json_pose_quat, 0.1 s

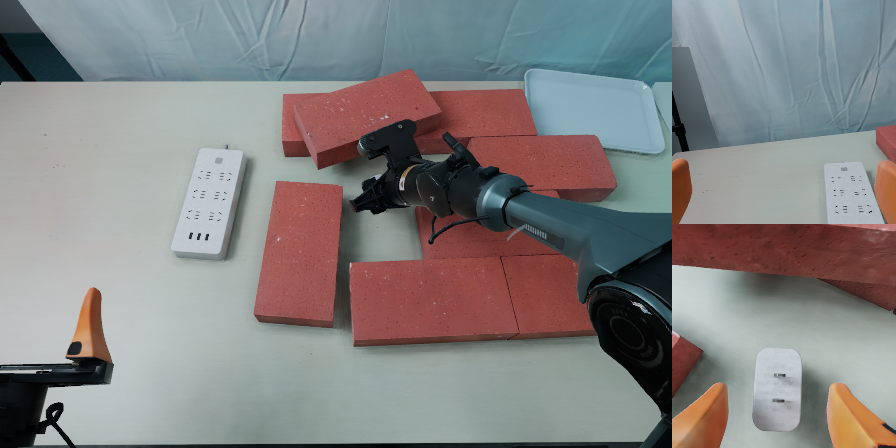R 440 -83 61, 51 23 -83, 42 -91 1, 58. L 186 304 247, 100 3 3, 4 -99 -16, 100. Camera 64 3 647, 46 0 -89, -1 -100 0
{"right": {"position": [0.440, -0.083, 0.061], "rotation": [0.058, -0.934, -0.205, -0.288], "gripper": 0.058}, "left": {"position": [0.186, 0.304, 0.247], "rotation": [0.068, -0.695, 0.045, -0.714], "gripper": 0.100}}

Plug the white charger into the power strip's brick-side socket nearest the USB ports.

{"right": {"position": [0.452, -0.077, 0.051], "rotation": [0.063, -0.931, -0.203, -0.297], "gripper": 0.057}}
